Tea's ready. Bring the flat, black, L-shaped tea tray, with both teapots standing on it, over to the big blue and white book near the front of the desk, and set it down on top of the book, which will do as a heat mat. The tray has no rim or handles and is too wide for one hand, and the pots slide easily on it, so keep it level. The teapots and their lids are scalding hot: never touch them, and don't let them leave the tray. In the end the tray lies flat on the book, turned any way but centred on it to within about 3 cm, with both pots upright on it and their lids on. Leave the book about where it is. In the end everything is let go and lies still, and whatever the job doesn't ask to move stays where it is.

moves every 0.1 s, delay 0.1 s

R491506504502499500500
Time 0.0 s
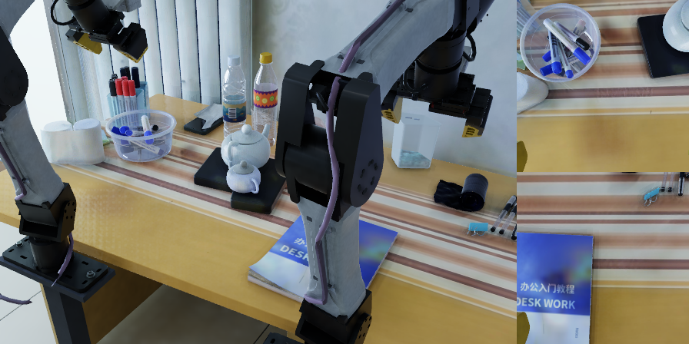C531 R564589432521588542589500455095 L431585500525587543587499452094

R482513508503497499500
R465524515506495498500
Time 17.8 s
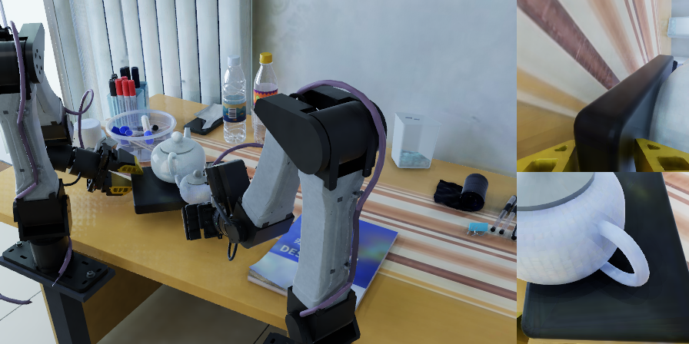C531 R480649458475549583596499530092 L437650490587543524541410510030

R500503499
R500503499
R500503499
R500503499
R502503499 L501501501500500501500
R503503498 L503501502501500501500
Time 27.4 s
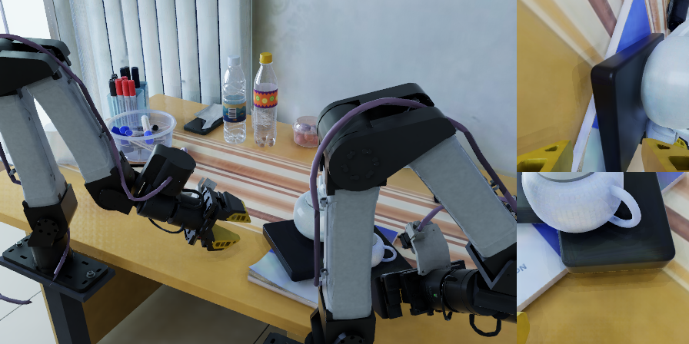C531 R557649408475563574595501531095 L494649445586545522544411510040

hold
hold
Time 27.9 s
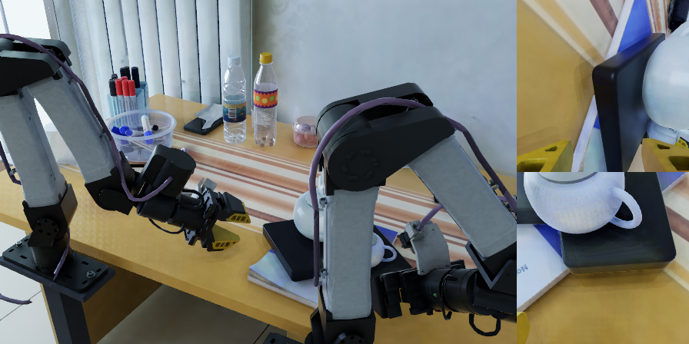C531 R557649408475563574595501531095 L494649445586546522545411510040

hold
hold
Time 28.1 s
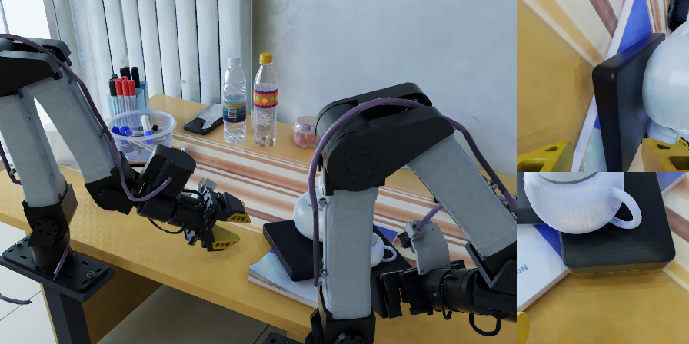C531 R557649408475563574595501531095 L494649445586546522545411510040

hold
hold
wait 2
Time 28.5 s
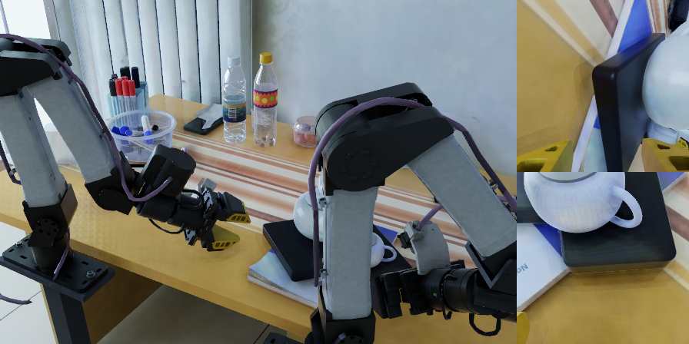C531 R557649408475563573595501531095 L494649445586546522545411510040

hold
hold
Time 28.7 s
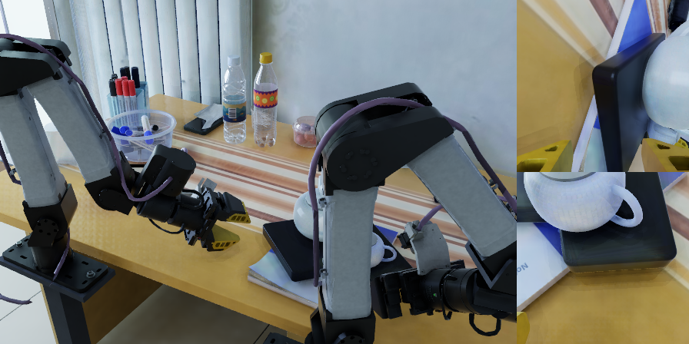C531 R557649408475563573595501531095 L494649445586546522545411510040

hold
hold
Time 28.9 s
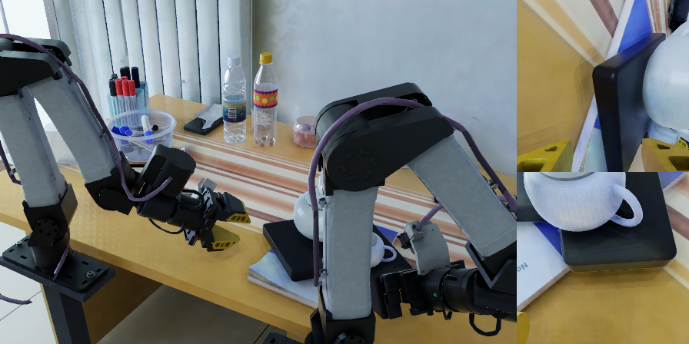C531 R557649408475564573595501532095 L494649445586546522545411510040

hold
hold
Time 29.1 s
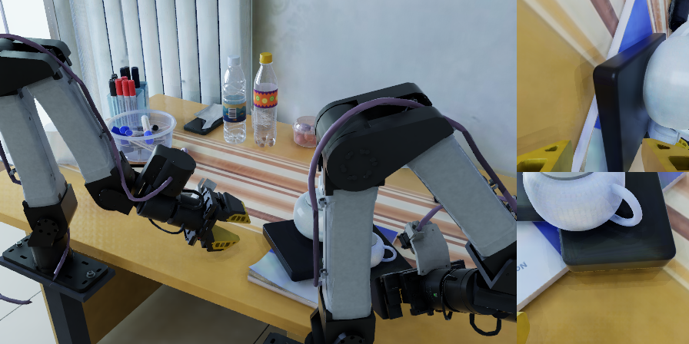C531 R557649408475564573595500532095 L494649445586546522545411510040

done
